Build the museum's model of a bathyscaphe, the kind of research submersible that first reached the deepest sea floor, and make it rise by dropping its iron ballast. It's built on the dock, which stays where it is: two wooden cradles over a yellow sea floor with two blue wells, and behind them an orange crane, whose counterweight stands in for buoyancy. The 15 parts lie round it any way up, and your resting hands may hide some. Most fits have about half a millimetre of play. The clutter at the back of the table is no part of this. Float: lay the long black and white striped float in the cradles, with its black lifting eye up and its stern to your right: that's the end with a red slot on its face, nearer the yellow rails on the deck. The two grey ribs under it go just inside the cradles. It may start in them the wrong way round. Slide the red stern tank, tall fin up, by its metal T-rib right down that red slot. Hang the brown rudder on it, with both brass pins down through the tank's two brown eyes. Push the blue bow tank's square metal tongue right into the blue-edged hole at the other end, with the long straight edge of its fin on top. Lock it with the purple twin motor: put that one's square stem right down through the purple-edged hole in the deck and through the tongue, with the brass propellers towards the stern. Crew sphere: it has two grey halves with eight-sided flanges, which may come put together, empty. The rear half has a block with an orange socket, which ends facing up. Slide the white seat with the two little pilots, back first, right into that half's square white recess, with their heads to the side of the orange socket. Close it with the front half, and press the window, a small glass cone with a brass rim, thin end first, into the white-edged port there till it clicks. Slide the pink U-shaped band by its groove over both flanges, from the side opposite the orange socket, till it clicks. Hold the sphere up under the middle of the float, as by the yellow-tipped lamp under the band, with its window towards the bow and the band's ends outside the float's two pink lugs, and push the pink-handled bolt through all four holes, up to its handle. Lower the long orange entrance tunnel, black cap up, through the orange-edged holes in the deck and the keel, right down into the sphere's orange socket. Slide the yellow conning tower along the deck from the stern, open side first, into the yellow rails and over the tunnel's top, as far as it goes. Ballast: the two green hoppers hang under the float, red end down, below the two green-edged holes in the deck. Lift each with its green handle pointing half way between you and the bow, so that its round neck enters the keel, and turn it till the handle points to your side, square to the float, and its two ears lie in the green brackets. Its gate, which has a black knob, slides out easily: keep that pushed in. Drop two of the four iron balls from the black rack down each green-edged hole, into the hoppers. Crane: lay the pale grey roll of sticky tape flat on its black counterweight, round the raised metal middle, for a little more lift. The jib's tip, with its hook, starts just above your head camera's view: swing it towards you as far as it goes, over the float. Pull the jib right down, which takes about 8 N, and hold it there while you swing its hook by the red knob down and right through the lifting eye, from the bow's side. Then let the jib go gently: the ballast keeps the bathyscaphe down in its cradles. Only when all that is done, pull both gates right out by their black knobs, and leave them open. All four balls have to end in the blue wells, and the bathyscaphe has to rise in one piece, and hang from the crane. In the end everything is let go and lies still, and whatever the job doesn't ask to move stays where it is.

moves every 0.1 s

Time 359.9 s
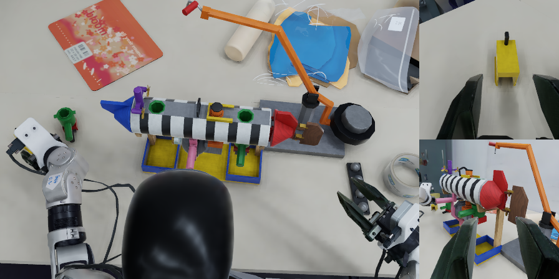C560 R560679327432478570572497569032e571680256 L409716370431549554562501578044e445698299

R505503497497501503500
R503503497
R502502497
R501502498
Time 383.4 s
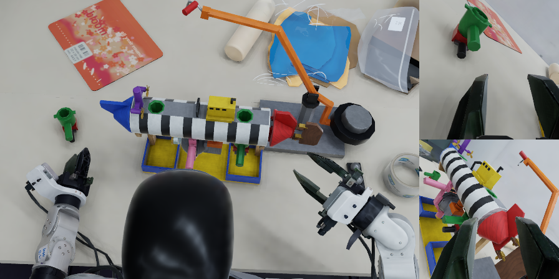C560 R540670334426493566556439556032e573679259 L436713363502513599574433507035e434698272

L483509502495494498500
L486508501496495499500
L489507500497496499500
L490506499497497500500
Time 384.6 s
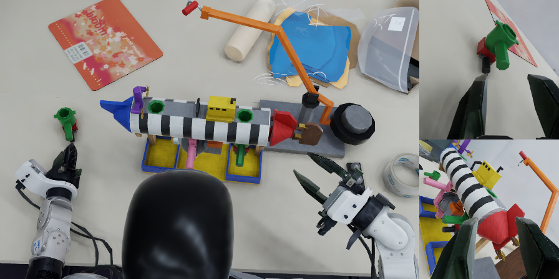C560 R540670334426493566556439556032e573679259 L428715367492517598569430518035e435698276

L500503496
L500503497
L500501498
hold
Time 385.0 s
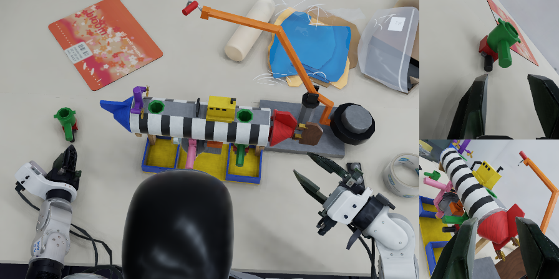C560 R540670334426493566556439556032e573679259 L428716366492518598569430518035e434698276

hold
hold
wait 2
L499502507
L499503514
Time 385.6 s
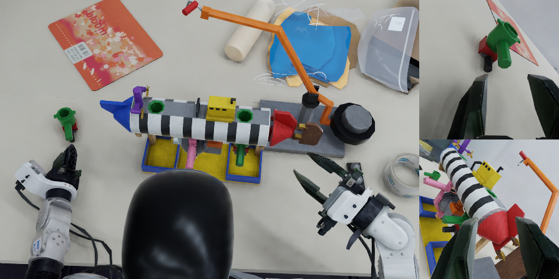C560 R540670334426493566556439556032e573679259 L428716367492518598570430518035e435698277

L498505518
L498507517
L499507511
L500507509
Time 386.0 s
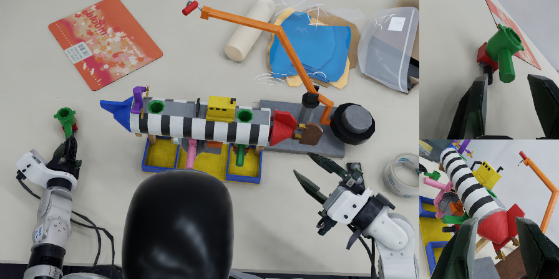C560 R540670334426493566556439556032e573679259 L427717372492518598570431518035e435698283

L501505509
L501504510
L502503506
L502503506
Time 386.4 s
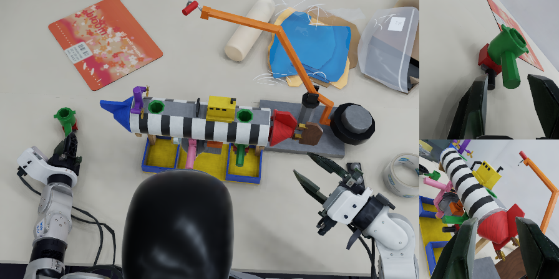C560 R540670334426493566556439556032e573679259 L427717375492518598570431519035e436698285

L502502508
L502502510
L502503508
L503503505
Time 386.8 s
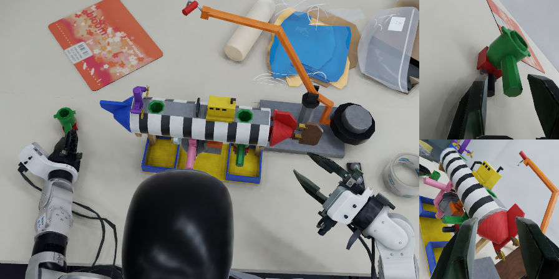C560 R540670334426493566556439556032e573679259 L426718377492518598570431519035e437697288

L503502503
L504501502
L504500503
L504499503
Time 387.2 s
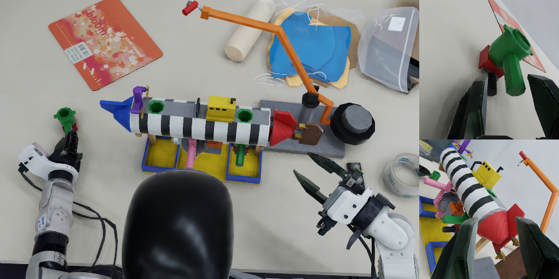C560 R540670334426493566556439556032e573679259 L426718377492519598570431519035e437697288

L503499502
L502500501
hold
hold
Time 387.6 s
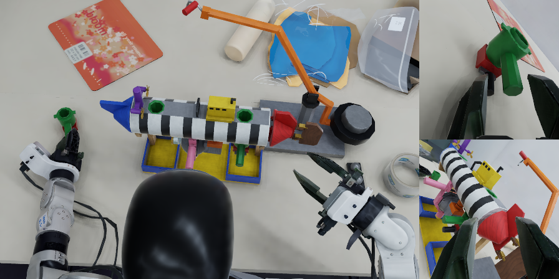C560 R540670334426493566556439556032e573679259 L427718378492518598570431518035e437697289

hold
hold
L500500500499500500494
L500500500499500500494
L500499500499500500488
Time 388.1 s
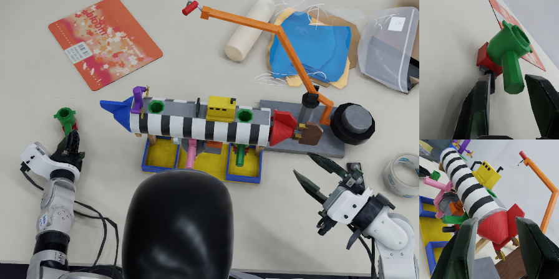C560 R540670334426493566556439556032e573679259 L427719378492519598570431519030e437697289

L500498501500500500488
L499498500500500500488
L499499500500500500489
L499500500500500500491
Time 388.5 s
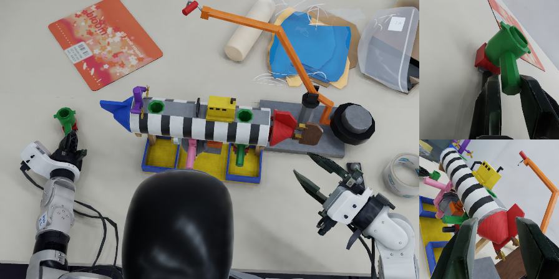C560 R540670334426493566556439556032e573679259 L427718378493519598570431519015e437697289

L499500500500500500492
L499500500500500500495
L499500500500500500495
L499500500500500500504
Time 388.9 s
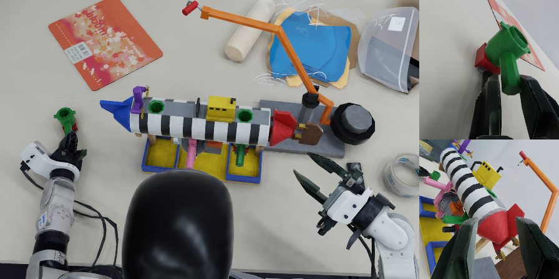C560 R540670334426493566556439556032e573679259 L427718378493519598570431519015e437697289

hold
hold
hold
L501486497
L503472495500501500500
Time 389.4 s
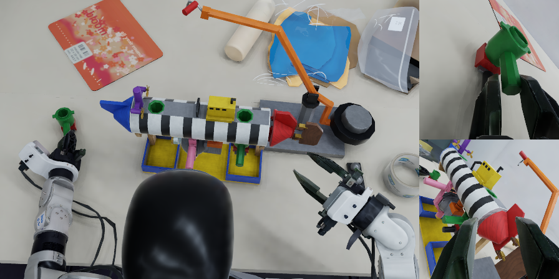C560 R540670334426493566556439556032e573679259 L427718378492520598570431520015e436697288

L515470484501509500500
L525476477502517499500
L521486481502514499500
L523486482503516498500
